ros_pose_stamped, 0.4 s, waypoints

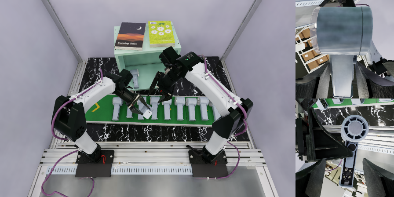R 238 -15 265, 3 46 -89, -34 -83 -44, 58. L 185 27 215, -35 -75 -56, 68 -62 40, 38. Camera -117 8 853, 51 1 -86, 1 -100 -1
right_pose: {position: {x: 0.2383, y: -0.0153, z: 0.2652}, orientation: {x: -0.956, y: 0.172, z: 0.029, w: 0.238}}
right_gripper: {position: 0.0579}
left_pose: {position: {x: 0.1854, y: 0.0268, z: 0.2146}, orientation: {x: 0.841, y: 0.272, z: -0.318, w: 0.343}}
left_gripper: {position: 0.0377}

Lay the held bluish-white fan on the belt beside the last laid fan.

right_pose: {position: {x: 0.3092, y: -0.0006, z: 0.2118}, orientation: {x: -0.966, y: 0.111, z: -0.156, w: 0.172}}
right_gripper: {position: 0.0580}
left_pose: {position: {x: 0.1837, y: 0.0492, z: 0.2086}, orientation: {x: 0.870, y: 0.245, z: -0.290, w: 0.314}}
left_gripper: {position: 0.0000}
